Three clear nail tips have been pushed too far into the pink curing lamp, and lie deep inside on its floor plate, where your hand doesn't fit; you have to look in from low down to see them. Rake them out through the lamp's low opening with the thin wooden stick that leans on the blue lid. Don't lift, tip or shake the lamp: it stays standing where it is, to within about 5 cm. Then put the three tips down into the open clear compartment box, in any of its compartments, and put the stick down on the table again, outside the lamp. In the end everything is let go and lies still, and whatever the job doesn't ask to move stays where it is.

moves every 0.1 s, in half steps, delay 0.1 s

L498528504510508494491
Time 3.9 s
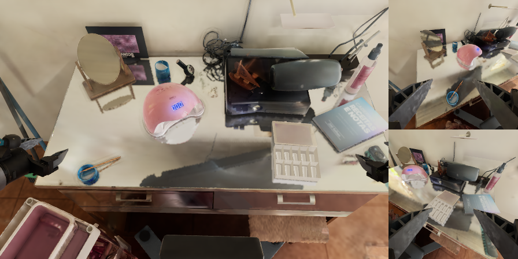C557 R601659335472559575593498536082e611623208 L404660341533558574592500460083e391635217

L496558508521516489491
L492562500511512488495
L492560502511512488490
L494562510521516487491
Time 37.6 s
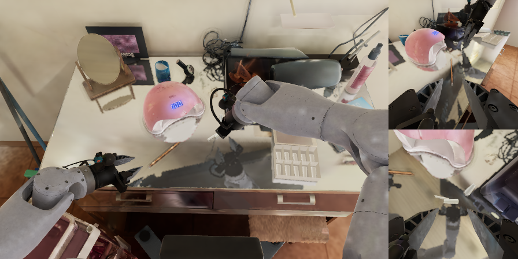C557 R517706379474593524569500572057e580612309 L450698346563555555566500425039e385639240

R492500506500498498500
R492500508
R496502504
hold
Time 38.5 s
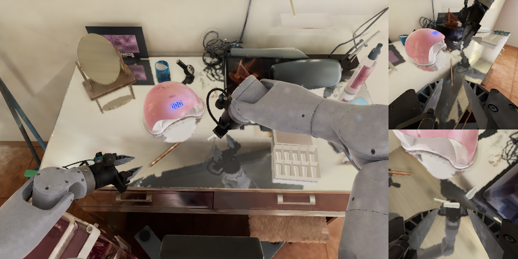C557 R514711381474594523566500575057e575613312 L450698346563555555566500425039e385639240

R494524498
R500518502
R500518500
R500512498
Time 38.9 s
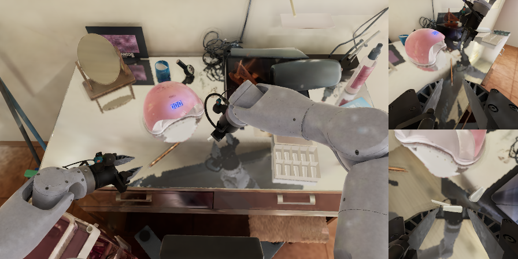C557 R513714381474594522566500575057e573615313 L450698346563555555566500425039e385639240

R500506500500500500472
R500504500500500500472
R500504496500498500484
R498504496500498500493
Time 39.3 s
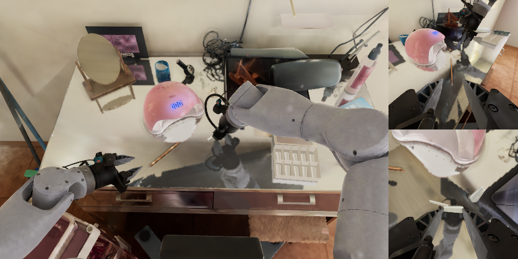C557 R513715381474594523565500576037e572616313 L450698346563555555566500425039e385639240

R498504496500500500493
R500502496500500500493
R510468490
R521432483
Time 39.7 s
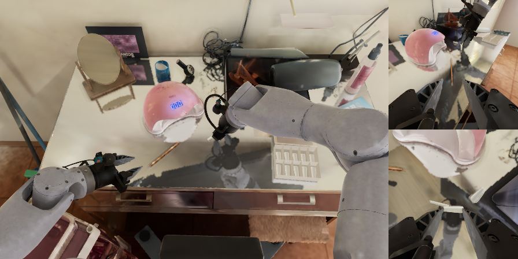C557 R514714379474594522565500576037e573614312 L450698346563555555566500425039e385639240

R518442499
R508472508e504478496
R502494502e496490502
R500494504
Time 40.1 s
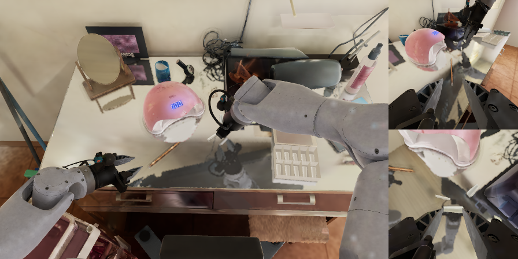C557 R516707379474594522565500576037e577609311 L450698346563555555566500425039e385639240

R498494504
R498496504
R498496504
R500496504
R500498502
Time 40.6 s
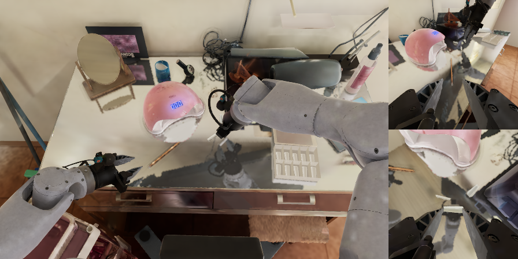C557 R516707379474594523565500576037e577609311 L450698346563555555566500425039e385639240

hold
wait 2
R527492487498490498490
R553484474498480496490
R563480477498480494490
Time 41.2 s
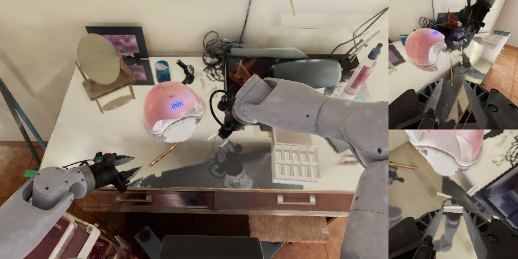C557 R520705376473594520559499581037e579606309 L450698346563555555566500425039e385639240

R561480477498480494490
R563480473498478496490
R561482475498482496490
R563488475498482494490
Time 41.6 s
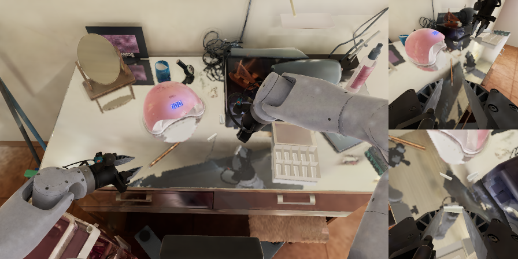C557 R534701371475596514544498590037e586600305 L450698346563555555566500425039e385639240

R563492471496476494490
R557494475496480496490
R559498475498482496490
R559502471498478496490
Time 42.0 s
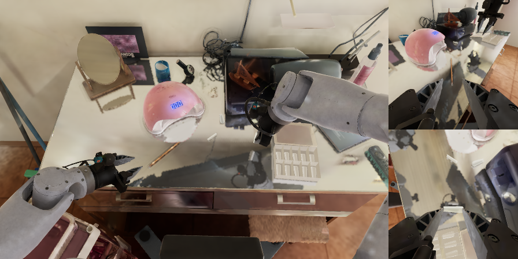C557 R546701365476597508528499596037e590597301 L450698346563555555566500425039e385639240

R557504473498482496490
R533502485498490498490
R527502487498492498490
R529504487498490498490
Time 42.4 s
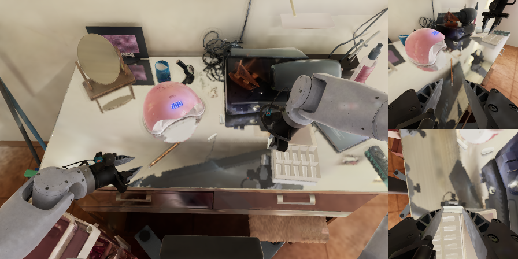C557 R552701362477597505519499598037e592596299 L450698346563555555566500425039e385639240

R529504487498492498490
R525504489500494498490
R520502491500494498490
R514502491
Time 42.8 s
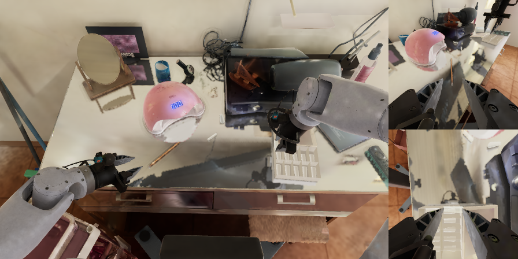C557 R557702360478598504514499599037e594595298 L450698346563555555566500425039e385639240

R510502492498496500490
R510502492
R512502495500496498490
R512502497
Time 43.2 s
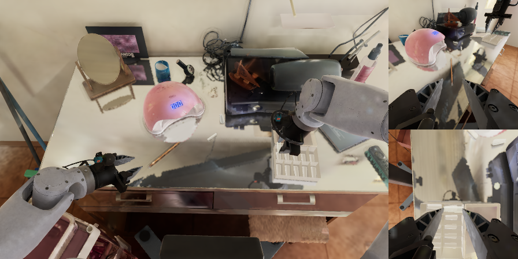C557 R559702359479598503511499599037e594595297 L450698346563555555566500425039e385639240

R510502494498496500490
R506502494
R504500498
hold
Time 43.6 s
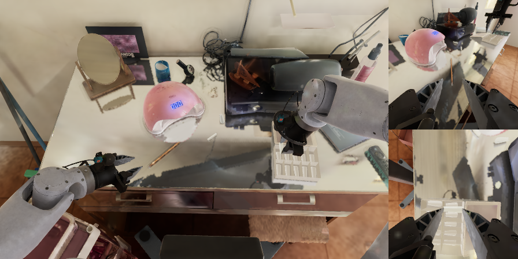C557 R560702358479598502509500600037e594595297 L450698346563555555566500425039e385639240

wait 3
R502516498
R502530498
R502530498
R500520498
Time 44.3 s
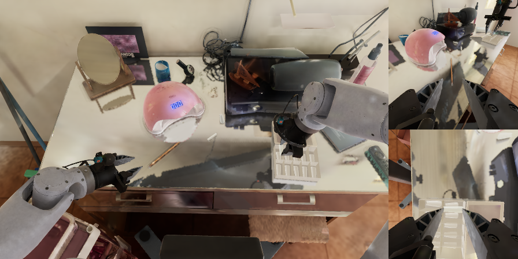C557 R561706358479598502509500600037e594597297 L450698346563555555566500425039e385639240

R500510500500500500514
R500504500500500500512
R500500502502500500507
hold
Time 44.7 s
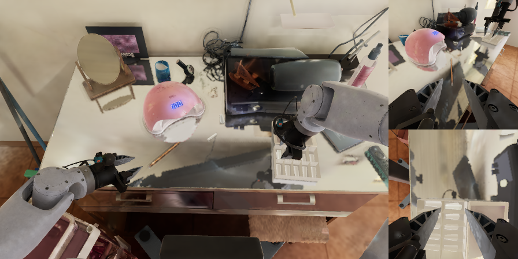C557 R561707358479598502509500600048e594597298 L450698346563555555566500425039e385639240

hold
hold
R500472500
R500442500
R500454504
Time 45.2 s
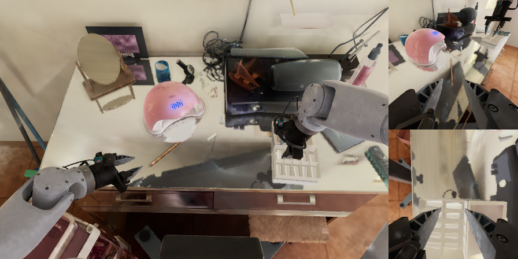C557 R560702357479598502509500600048e595596297 L450698346563555555566500425039e385639240

R500482504
hold
hold
hold
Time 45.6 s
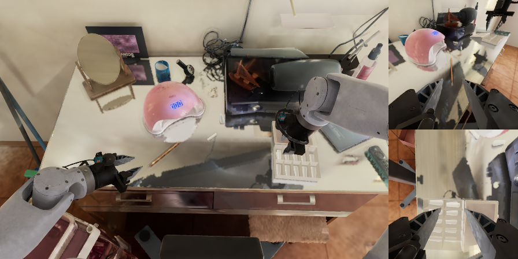C557 R560700358479598502509500600048e595594296 L450698346563555555566500425039e385639240

hold
R472502509500516500500
R445504520500530502500
R427506521502530504500
R429508521502530504500
R427508519502530504504
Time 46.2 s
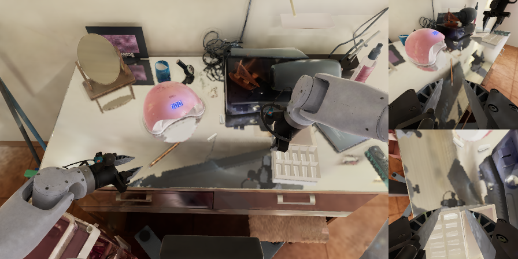C557 R547700364478597510536498593048e592596299 L450698346563555555566500425039e385639240

R427508519502530504500
R425508517502530506500
R427510517502530506500
R427510517500530504500
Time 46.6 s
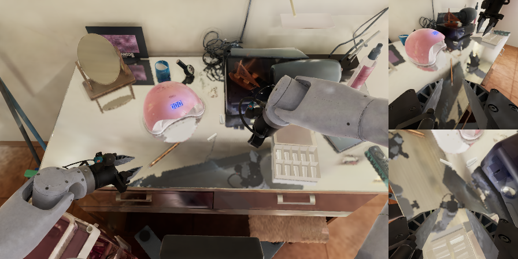C557 R535701368478596517555498583051e589600303 L450698346563555555566500425039e385639240

R425510519500532504500
R425512521502528504505
R431514517502524504505
R443512513500518502500
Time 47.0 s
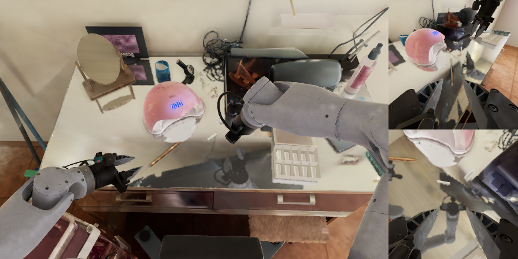C557 R521703372480595522572499569055e583604307 L450698346563555555566500425039e385639240

R453512512500512502500e457502520
R461512512500510502500e459496518
R469508511502506498500
R473506511502504500500
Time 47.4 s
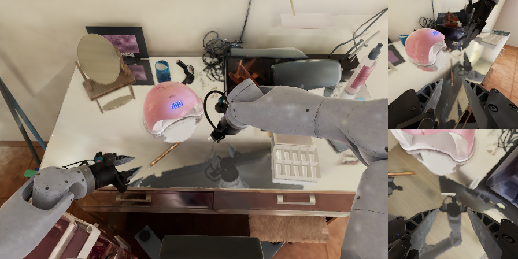C557 R514704374481595524578499563055e576606310 L450698346563555555566500425039e385639240

R478508505500504502500
R484506507
R484504505500504500500
R486504503e480492505
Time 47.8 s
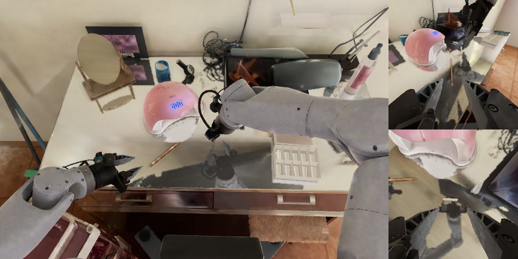C557 R511706376482595524579500561055e573606312 L450698346563555555566500425039e385639240

R486504503e480492505
R490502506502502500500
R488500505
R492502504
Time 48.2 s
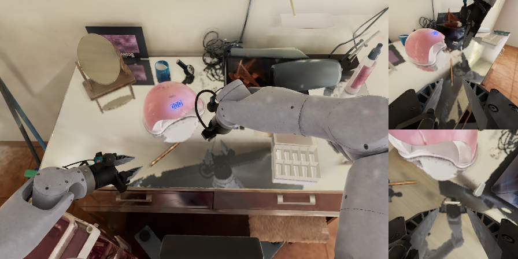C557 R509706376482595525580500560055e570606313 L450698346563555555566500425039e385639240

R494502502
hold
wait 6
R494522506500502500500
R487546513
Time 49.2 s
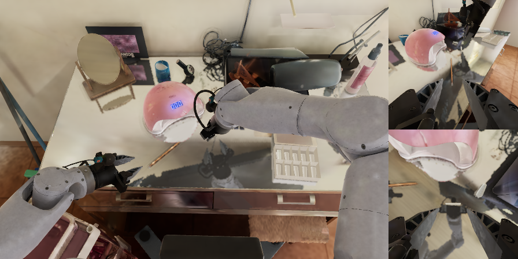C557 R507709378481595526581500559055e568608313 L450698346563555555566500425039e385639240

R492546506
R498534498
R500518498
R500512498
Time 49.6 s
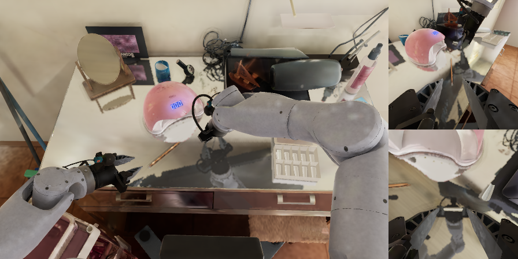C557 R506714378481595525581500559055e566612314 L450698346563555555566500425039e385639240

R500506500500500500473
R502504498500500500473
R502504496500500500485
R500504496498500500494
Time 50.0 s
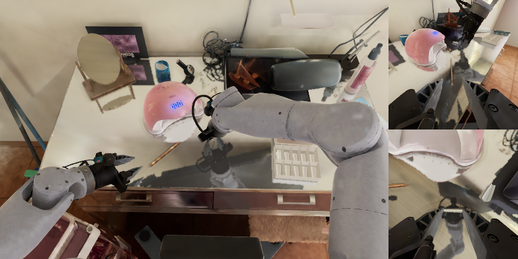C557 R506715378481595526581500559036e566612314 L450698346563555555566500425039e385639240

R502504496498500498494
R502504496498500498494
R511468488500500500504
R521432481500500500490
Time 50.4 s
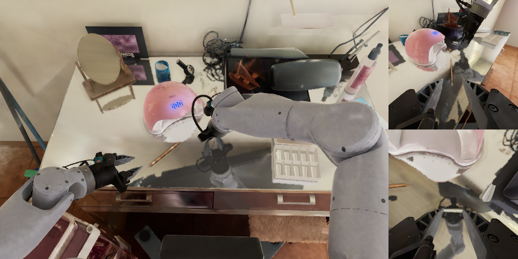C557 R507712376482595525581500559036e568610314 L450698346563555555566500425039e385639240

R516444495
R506474506502500500504
R502496502
R500496502
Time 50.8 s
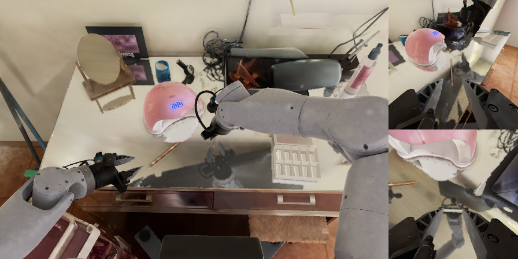C557 R509707375482595525581500559036e571606313 L450698346563555555566500425039e385639240

R500496504
R500496504
R500496502
hold
hold
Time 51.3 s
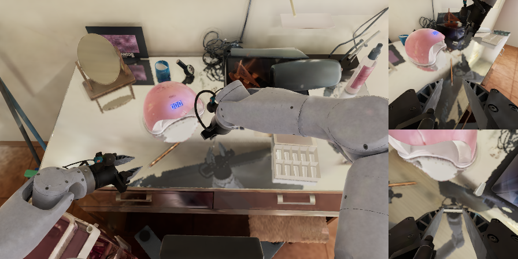C557 R509706376482595525581500559036e570606313 L450698346563555555566500425039e385639240

R500500500500500500490
hold
R528494491498490498504
R557486483498478496500
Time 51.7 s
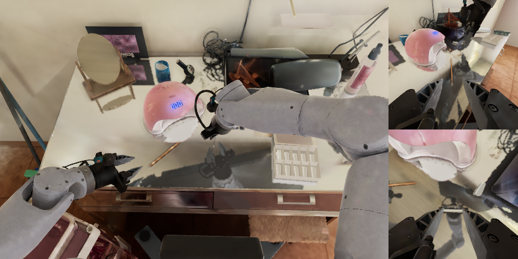C557 R510706375481595524579500562036e572605312 L450698346563555555566500425039e385639240

R563484485498480498500
R563484485498480498500
R567482481498476496490
R561484483498480496490
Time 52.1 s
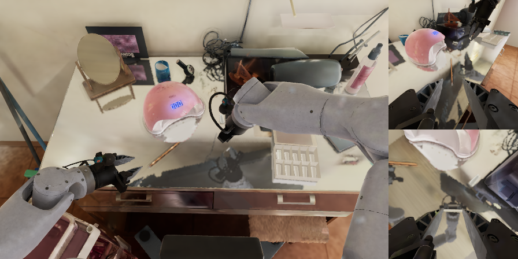C557 R524703371480596519565499576036e580600308 L450698346563555555566500425039e385639240

R561486485498480498504e523468479
R565488481498476498500e523468479
R563488485498480496500
R561492485498480496490
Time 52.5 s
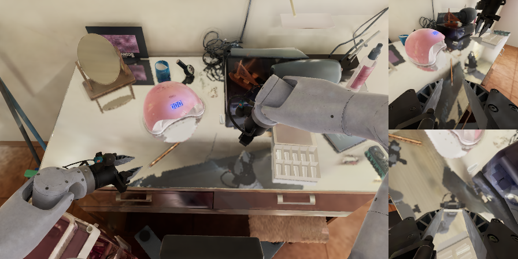C557 R535701367480597514553499585036e584595304 L450698346563555555566500425039e385639240

R565496481498474496490
R559496483498480498504
R559498483498480498500
R565502479498474496490
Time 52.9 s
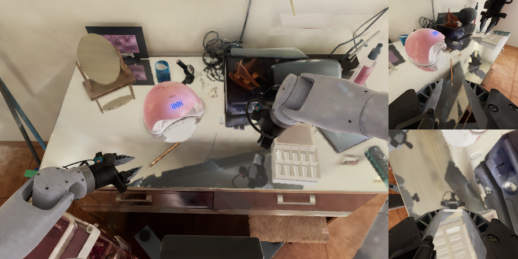C557 R548700363480598509534499594036e588592300 L450698346563555555566500425039e385639240

R559504483498480496504
R559504485498482496500
R567506481498476496500
R561506485498480498490e523506485
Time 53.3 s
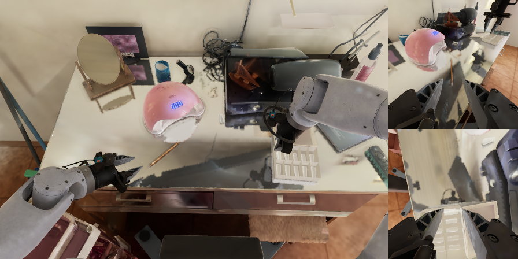C557 R559702359482598505519499598036e591592298 L450698346563555555566500425039e385639240

R544518490498486498490e516516493
R530532491498490500504
R519526489498494500500
R510518492
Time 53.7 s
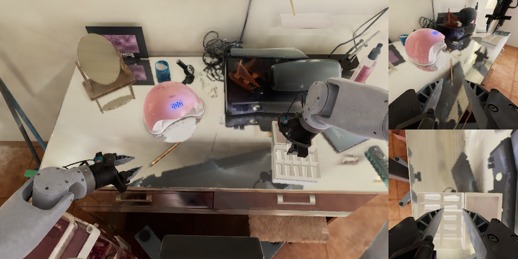C557 R566705358483598502511500599036e593594297 L450698346563555555566500425039e385639240

R502514498
R500510498498500500514
R500504500500500500512
R498502500500500500507
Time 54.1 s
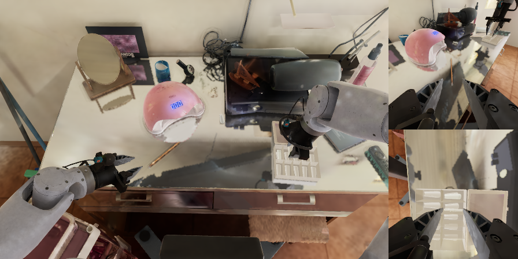C557 R567707358483598502511500599047e593595298 L450698346563555555566500425039e385639240

hold
hold
hold
R498470498
R500440498
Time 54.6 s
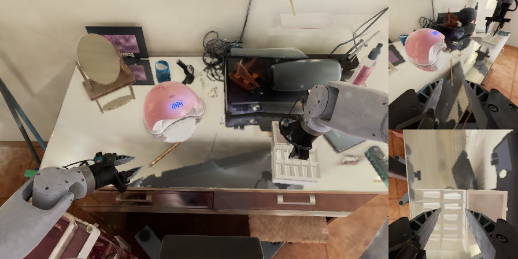C557 R566706357483599501511501599047e593594297 L450698346563555555566500425039e385639240

R502452506
R502482504
hold
hold
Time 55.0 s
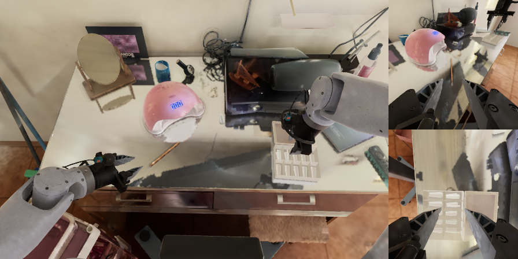C557 R566700358483598502511500599047e594591295 L450698346563555555566500425039e385639240

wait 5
R483502513504514504500
R465504526506530506500
R455504528508534508500
R453506526508532508500
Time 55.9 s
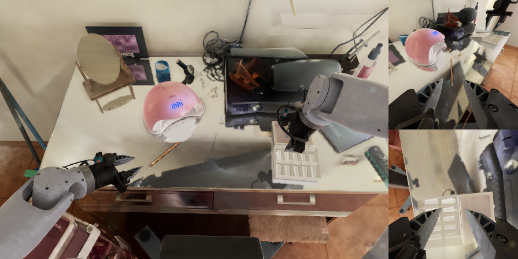C557 R561700362480598510529496596047e594592296 L450698346563555555566500425039e385639240

R453506526506532510494
R455506526506532510494
R455506528508532508495
R455508526508532508500
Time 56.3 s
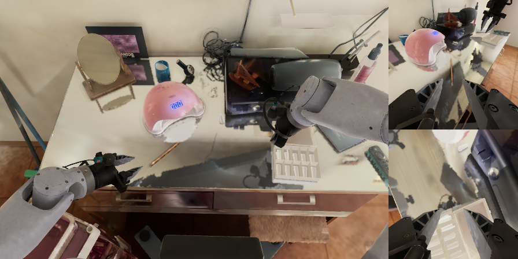C557 R552700369478595521552493585041e595596297 L450698346563555555566500425039e385639240

R453508524506532508500
R453508524506534508500
R451506526508532508495
R451508526508532508495
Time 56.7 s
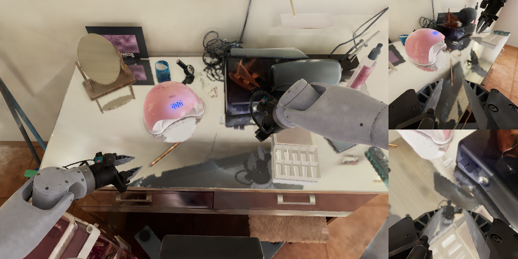C557 R543701376479592532573492568038e594600299 L450698346563555555566500425039e385639240

R453508524506532508495
R451508524506530510500e485534517
R449508528508530510500e481536521
R449510528508534508500
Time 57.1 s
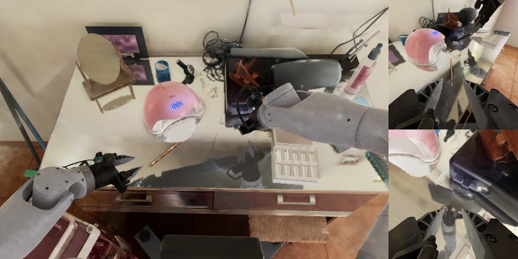C557 R534701383484589543589495545034e590606303 L450698346563555555566500425039e385639240

R445512532506534508500
R445514532506528508500
R461512520504516504500
R467512515502512502500
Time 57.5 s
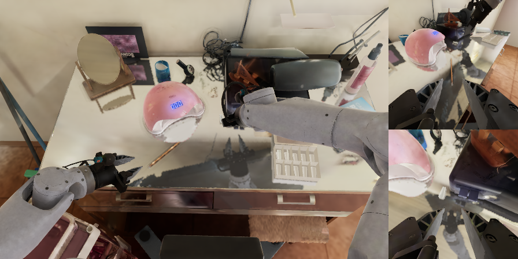C557 R526703387488587548596497529034e584611307 L450698346563555555566500425039e385639240

R471510519504512504500
R469510515502510504500
R477510511500508502500
R479506511502506502500
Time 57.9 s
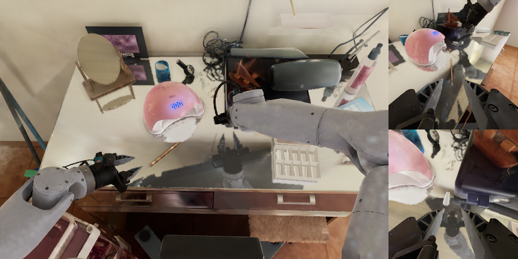C557 R521705391490586551598499521034e580613310 L450698346563555555566500425039e385639240

R486506509
R488506507502504500500
R490504508502506500500
R488504505
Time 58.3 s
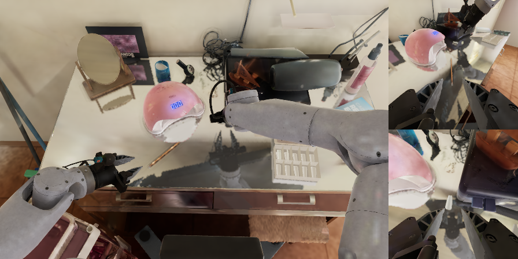C557 R519705392491585552598499518034e577615311 L450698346563555555566500425039e385639240

R490504506500504502500
R490504506
R492502504
R496502502
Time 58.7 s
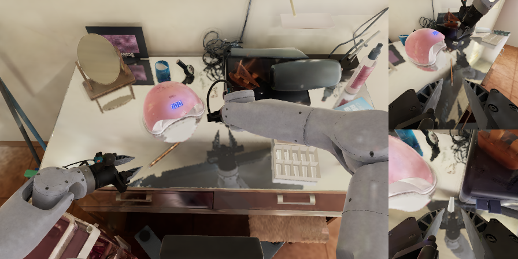C557 R517706393492585552599499517034e575616312 L450698346563555555566500425039e385639240

hold
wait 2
R493524512500506500500
R489546522500508500500
R489536512
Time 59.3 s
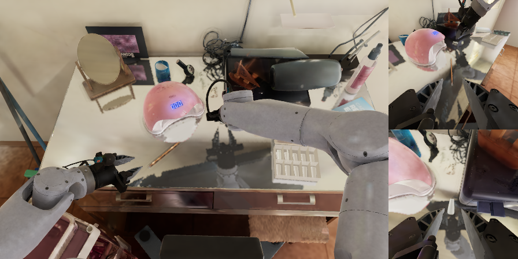C557 R517710396493585553599500513034e573618312 L450698346563555555566500425039e385639240

R494524502
R498520500
R500518498
R500512498
